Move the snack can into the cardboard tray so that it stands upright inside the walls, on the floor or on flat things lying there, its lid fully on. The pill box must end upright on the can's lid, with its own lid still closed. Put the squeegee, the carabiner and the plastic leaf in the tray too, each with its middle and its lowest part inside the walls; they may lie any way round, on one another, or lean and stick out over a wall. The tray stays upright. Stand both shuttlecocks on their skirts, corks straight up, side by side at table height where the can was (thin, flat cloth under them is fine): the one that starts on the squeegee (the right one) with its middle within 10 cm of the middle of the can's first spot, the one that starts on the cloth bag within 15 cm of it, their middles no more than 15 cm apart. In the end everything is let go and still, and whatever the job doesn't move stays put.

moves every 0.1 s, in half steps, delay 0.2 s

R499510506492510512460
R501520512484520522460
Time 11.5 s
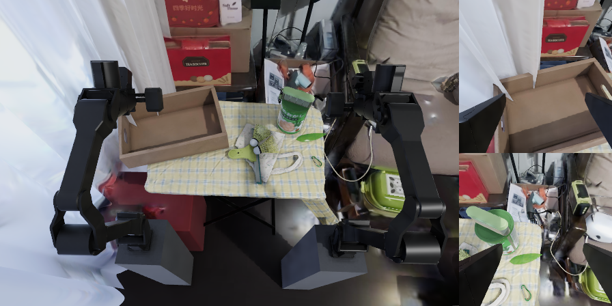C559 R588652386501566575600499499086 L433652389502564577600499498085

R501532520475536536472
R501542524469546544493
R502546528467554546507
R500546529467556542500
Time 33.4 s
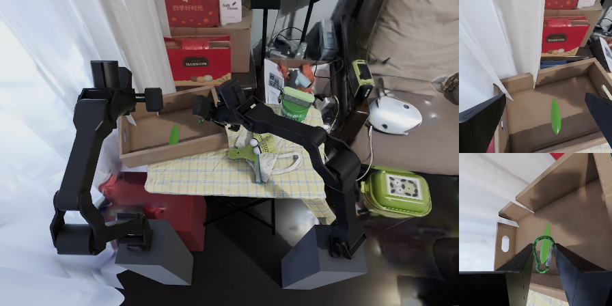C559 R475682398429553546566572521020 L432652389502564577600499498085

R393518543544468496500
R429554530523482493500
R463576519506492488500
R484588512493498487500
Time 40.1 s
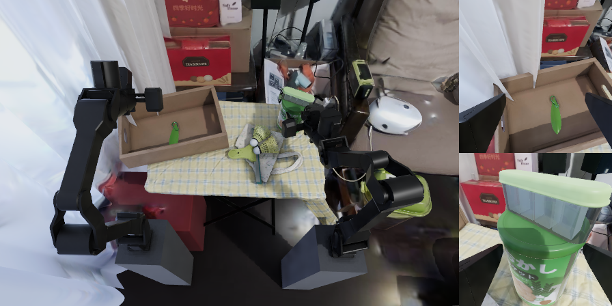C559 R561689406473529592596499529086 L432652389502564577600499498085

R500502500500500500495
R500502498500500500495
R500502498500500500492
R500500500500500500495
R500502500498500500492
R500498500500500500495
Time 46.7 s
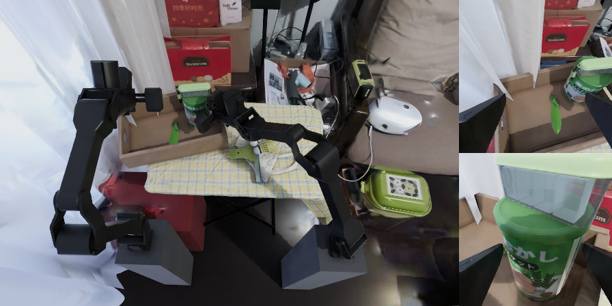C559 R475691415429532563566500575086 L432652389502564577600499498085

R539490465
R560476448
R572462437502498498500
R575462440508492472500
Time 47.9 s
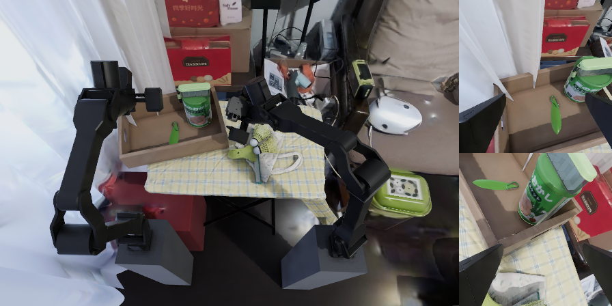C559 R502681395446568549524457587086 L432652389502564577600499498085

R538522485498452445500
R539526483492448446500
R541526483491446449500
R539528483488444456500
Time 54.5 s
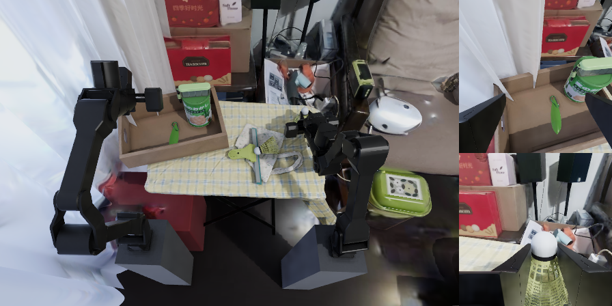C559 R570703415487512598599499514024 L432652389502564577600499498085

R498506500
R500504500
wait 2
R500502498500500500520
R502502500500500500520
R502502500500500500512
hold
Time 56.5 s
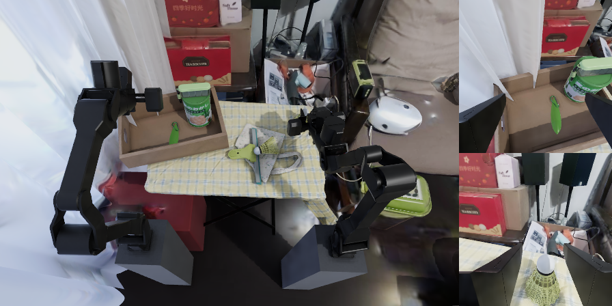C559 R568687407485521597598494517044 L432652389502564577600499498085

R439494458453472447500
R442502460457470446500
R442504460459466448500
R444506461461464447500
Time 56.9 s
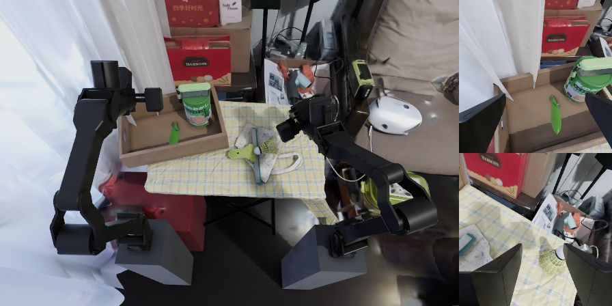C559 R555684398482556581586470540044 L432652389502564577600499498085

R442510462461462447500
R445510463464458449500
R447510465466458448500
R449514464466456448500
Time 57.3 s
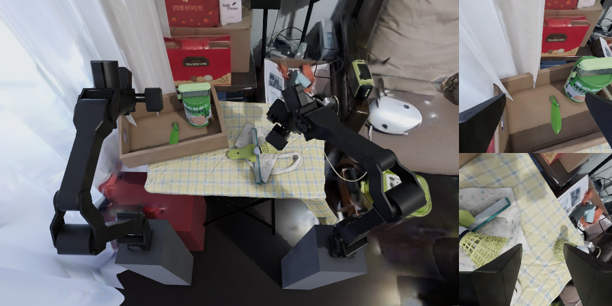C559 R543686390489581557558458570044 L432652389502564577600499498085

R449514466466454450500
R449518466467452452500
R451522466469452452500
R452524468471452453500
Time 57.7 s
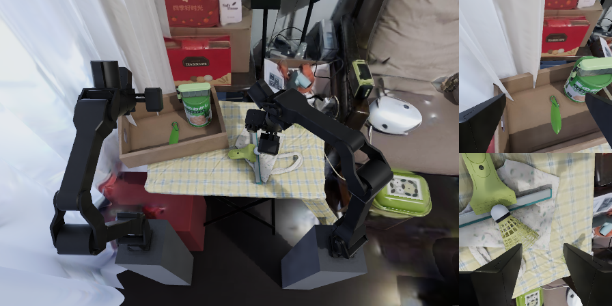C559 R532689383505594534517466592044 L432652389502564577600499498085

R452524470469452456500
R464520477476462465500
R473518481482472473500
R488510492493486487500
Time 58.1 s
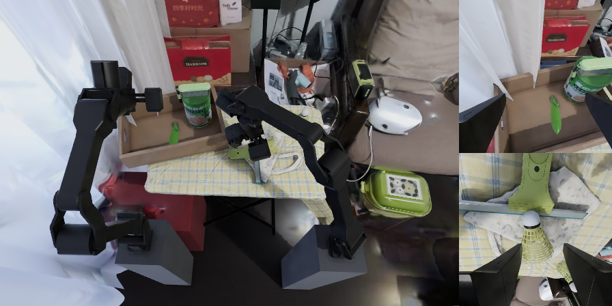C559 R522694376526595518477488597044 L432652389502564577600499498085

hold
hold
hold
hold
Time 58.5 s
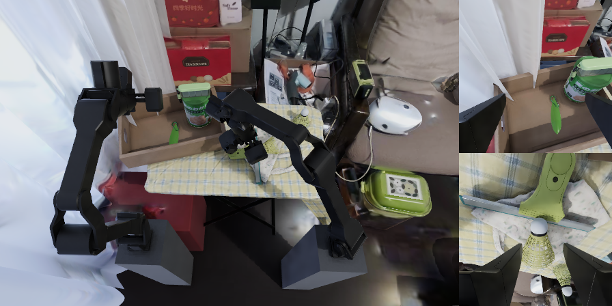C559 R520696375532593516468495594044 L432652389502564577600499498085

hold
R507520503499502496500
R512544506500504490500
R518556508500504490500
R521562510500502492500
R521552510
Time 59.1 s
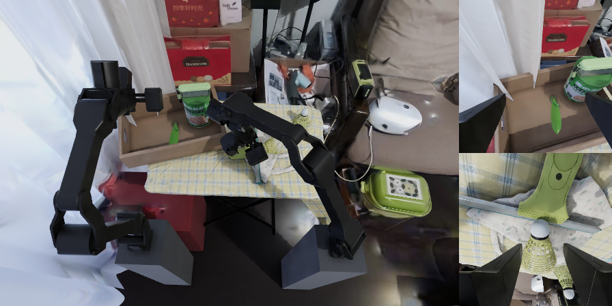C559 R522701375536592515468497595044 L432652389502564577600499498085

R516542509
R507522505
R502506502
hold
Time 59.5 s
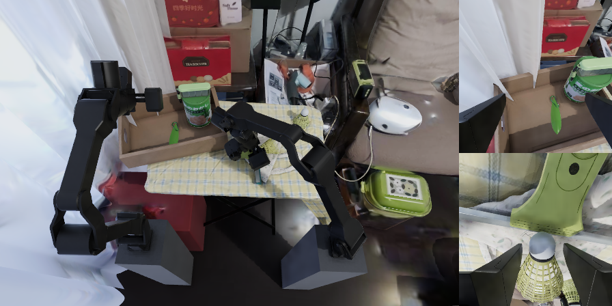C559 R525711377538591515469497595044 L432652389502564577600499498085

hold
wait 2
R500500498500500500475
R499500494500500500475
R497500497500500500488
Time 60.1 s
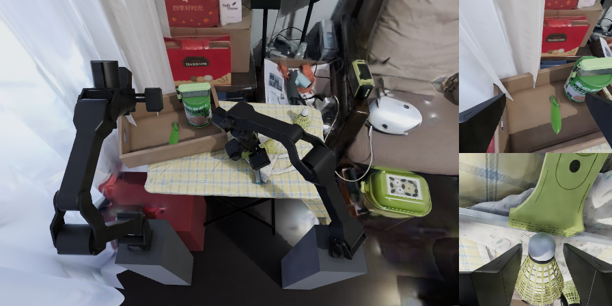C559 R526711377538591515469497595037 L432652389502564577600499498085

R498500498500500500495
R496474499500502502495
R493448497502504502495
R499436513515520519505
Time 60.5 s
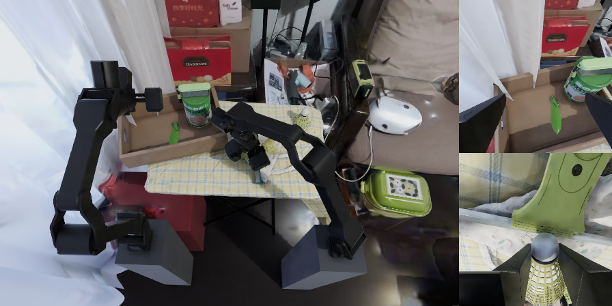C559 R525711377538591516469497595024 L432652389502564577600499498085

R508436527525536537500
R519458539529544547500
R522478544529546549500
R525492546529546549500
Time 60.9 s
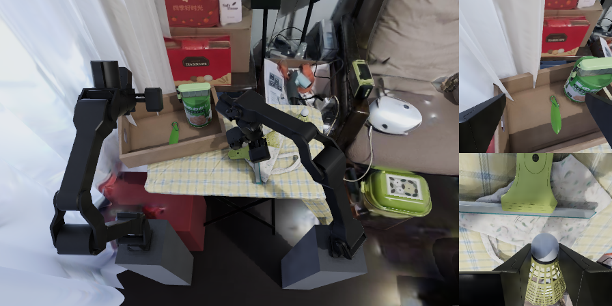C559 R526699380526594521487482597024 L432652389502564577600499498085

R525494546529546549500
R527494545530544551500
R525494546530542553500
R527492545530540553500
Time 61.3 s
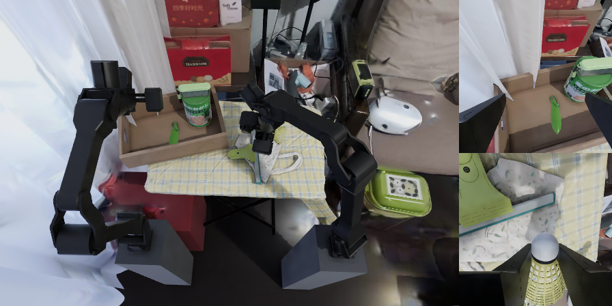C559 R531696389504593536527464589024 L432652389502564577600499498085

R529492547530540553500
R529490549531538557500
R529494549531536557500
R530494551531532557500
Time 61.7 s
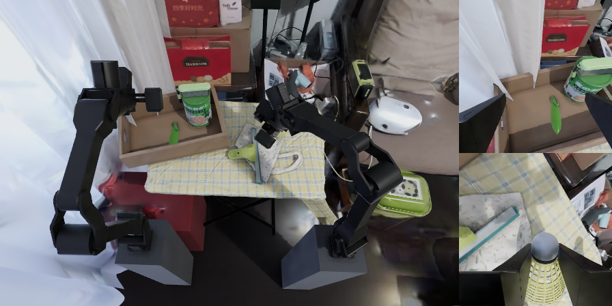C559 R537695399485580558564463568024 L432652389502564577600499498085

R530494551532530558500
R534504552536528558500
R532516550536524558500
R525540537526516541500
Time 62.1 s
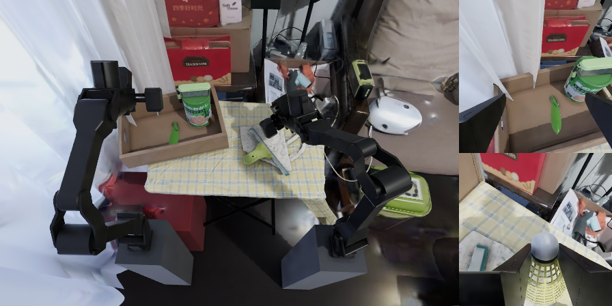C559 R544693409474556579589481543024 L432652389502564577600499498085

R515560521516508525500
R506554509507504511500
R502544500
R501532494
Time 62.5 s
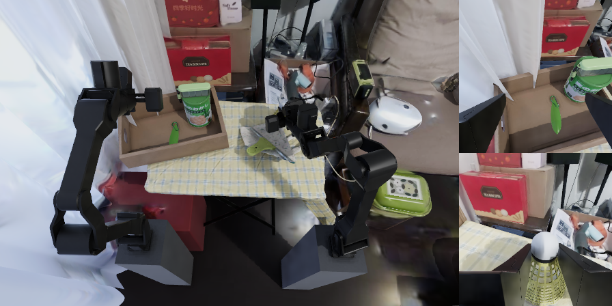C559 R548698417472531591595499530024 L432652389502564577600499498085

R500528492493498497500
R500524492493498497500
R500524492493500497500
R500524492493500497500
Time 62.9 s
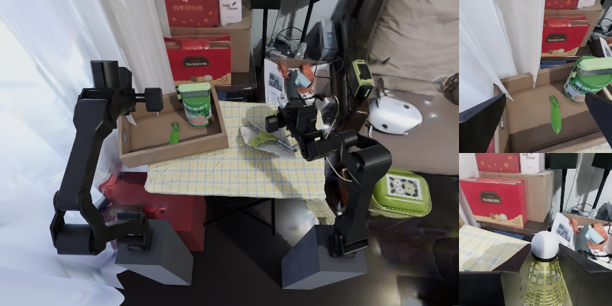C559 R549698418472528592596500529024 L432652389502564577600499498085

R500524492493498497500
R501524494493498497500
R501522494493500497500
R500522492493500497500
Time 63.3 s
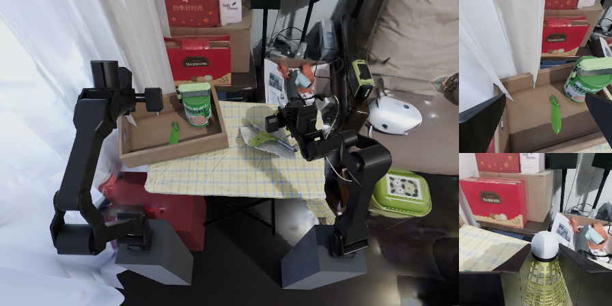C559 R549698418472528592596500529024 L432652389502564577600499498085

R500524492493500497500
R501524494493498497500
R500524492493498497500
R500524492493500497500
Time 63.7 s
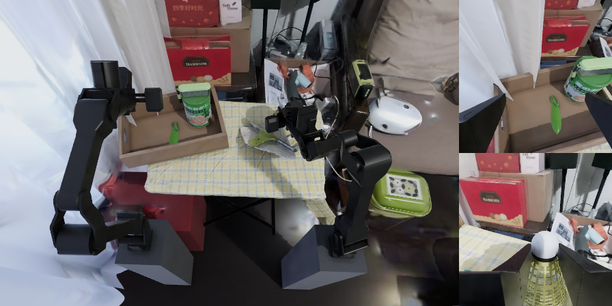C559 R549698418472528592596500529024 L432652389502564577600499498085

R500524492493500497500
R500524492493498497500
R500524492493498497500
R500524492493500497500
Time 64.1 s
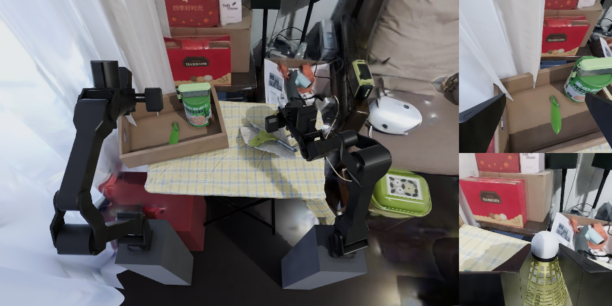C559 R549698418472528592596500529024 L432652389502564577600499498085

R500524492493500497500
R501524494493500497500
R500524492493498497500
R501522494494498499500
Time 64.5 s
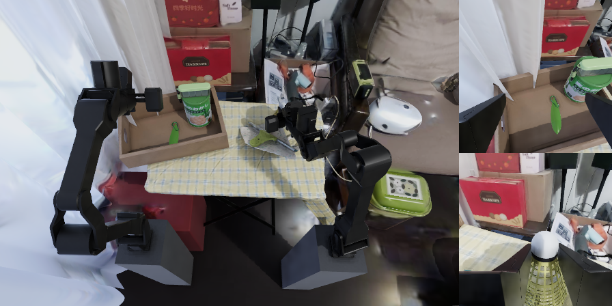C559 R549698418472528592596500529024 L432652389502564577600499498085

R500510492493500497500
R500494492493500497500
R500486492493498497500
R503480495
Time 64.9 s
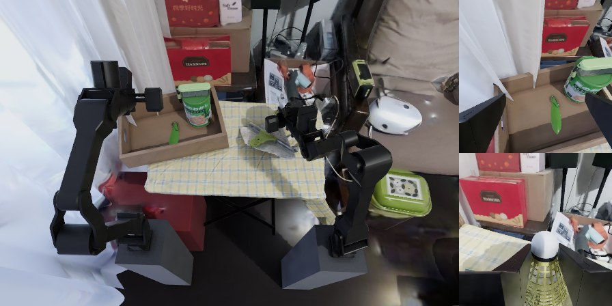C559 R549698417472529591596500529024 L432652389502564577600499498085

R502476498
R498472500
R500482502
R500494500
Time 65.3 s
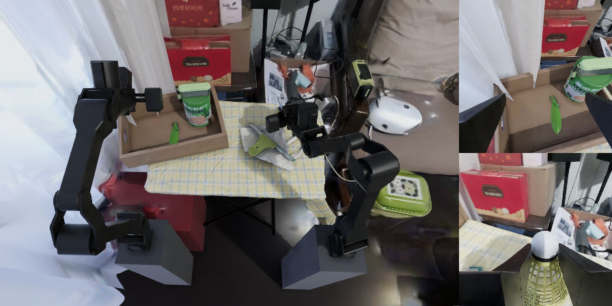C559 R548696416471534589595500531024 L432652389502564577600499498085

hold
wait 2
R499506521509514504500
R497512542518526506500
R498532535515522505500
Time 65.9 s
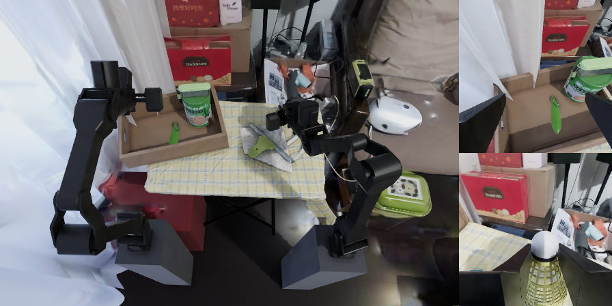C559 R548695416472534590595499530024 L432652389502564577600499498085

R499548521509512502500
R499546506
R498534502
R500516500
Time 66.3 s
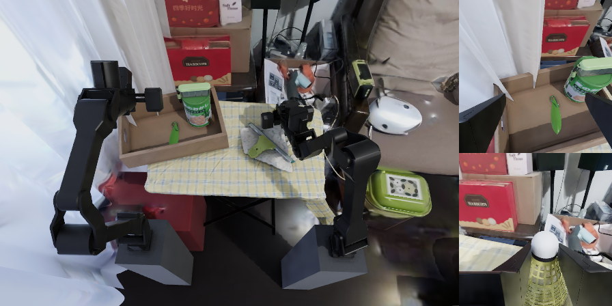C559 R548701422483525595598499518024 L432652389502564577600499498085

R502508502
hold
R500504500
hold
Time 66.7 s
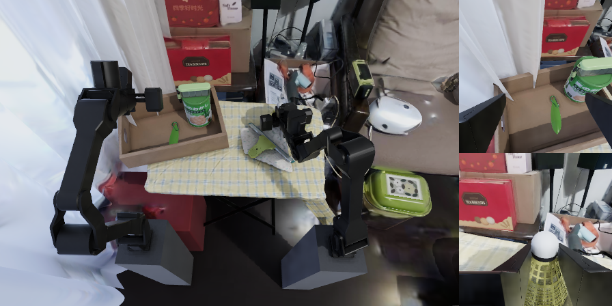C559 R548704422484524596598499517024 L432652389502564577600499498085

R502504498
R500502500
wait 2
R500500500500500500520 L526510498496508501471
R500502498500500500520 L552520494490516500471
R500502500500500500512 L588536490482528502485
L608542490479534505506
R504468489 L623548489479536507500
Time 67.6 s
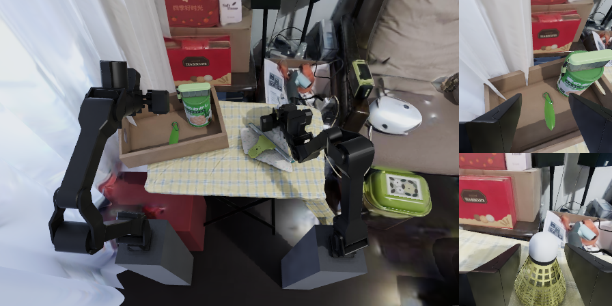C559 R548705422484525595598499517045 L440655388508568573600499490053

R505442476 L620552487479536507500
R519416455498502498500 L618556488477534507500
R533404439493504497500 L618554488477534509500
R568420429483508496500 L618558488480532511500
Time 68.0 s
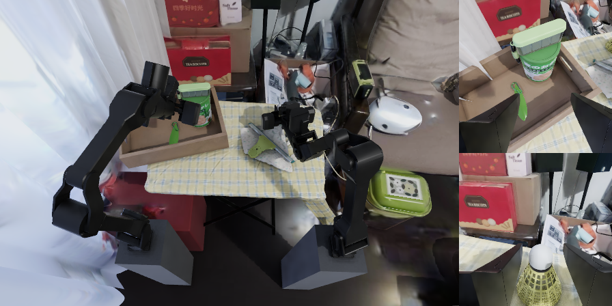C559 R549697419484525595598499517044 L463665386521578558594500466054

R596444425474514494500 L616560488480532513500
R610460424470518494500 L614564489480530513500
R608462424469516497500 L614566489482528512500
R608460426471516500500 L610568489483526514500
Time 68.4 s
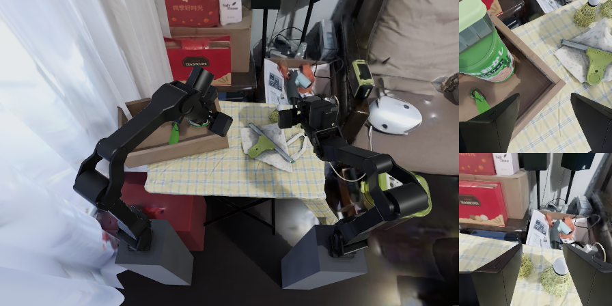C559 R564682405492538592599497510044 L487677384526588541584500446054

R605458427472516502500 L610568489485526514500
R581468443478512503500 L608570488485526516500
R560478458482510502500 L602570489485524516500
R528488479492504502500 L580554492489518513500
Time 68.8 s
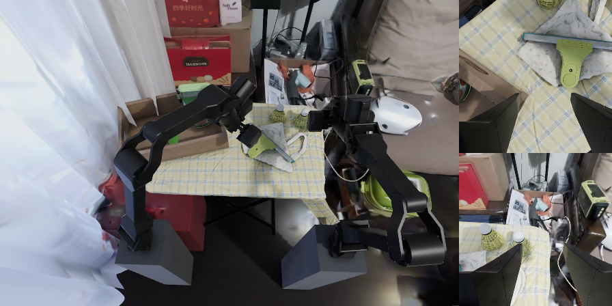C559 R585674391502556583600499498044 L510691382523594525572501431054

R511496493 L558538493492514508500
L526518498497506503500
L508506500
hold
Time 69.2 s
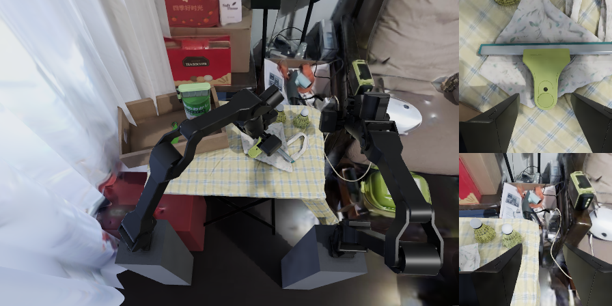C559 R590672387503560580600500496044 L524701380519597516563500423054

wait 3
L498518498492500510500
L497540497484502520500
L497552497484502518500
L499556494489502513500
